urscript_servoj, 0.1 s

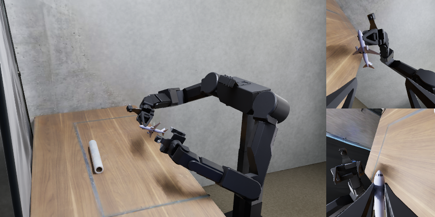R joints -25 62 24 -111 -122 -13 44, 533 -231 191, 45 81 -37, 22 -51 -83, 15. L joints 30 -13 -29 96 111 -5 -65, 500 -41 210, -15 -98 12, -48 18 86, 76. Torso joints 60. Base. Camera 1169 1185 852, -44 -83 -34, -89 46 0
servoj([-0.4300, 1.0754, 0.4150, -1.9310, -2.1377, -0.2333, 0.7698]) # right
rq_move(217) # right
servoj([0.5211, -0.2267, -0.5044, 1.6746, 1.9348, -0.0818, -1.1406]) # left
rq_move(62) # left
set_torso([0.060])
set_base([0.000, 0.000, 0.0000])

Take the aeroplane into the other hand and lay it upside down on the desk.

servoj([-0.4021, 0.9529, 0.3352, -1.9469, -2.1042, -0.2422, 0.8002]) # right
rq_move(255) # right
servoj([0.5188, -0.2122, -0.5114, 1.6744, 1.9246, -0.0871, -1.1329]) # left
rq_move(64) # left
set_base([0.000, 0.000, -0.0003])
